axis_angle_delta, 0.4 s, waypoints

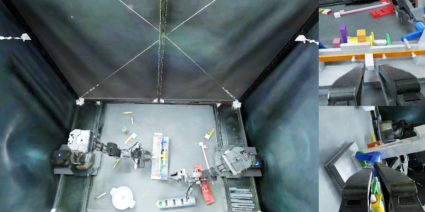R -101 -58 80, -4 98 -18, 22 19 96, 0. L 10 35 71, -2 -96 -28, -100 4 -8, 12. Camera -219 19 1244, 45 -2 -89, 1 -100 2

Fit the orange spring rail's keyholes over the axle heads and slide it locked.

right position: 0.3 0.0 -0.1; rotation: -0.53 -0.05 -0.85 0.8
left position: -0.1 0.1 0.2; rotation: 0.06 -0.33 0.94 0.4; gripper: 0.0
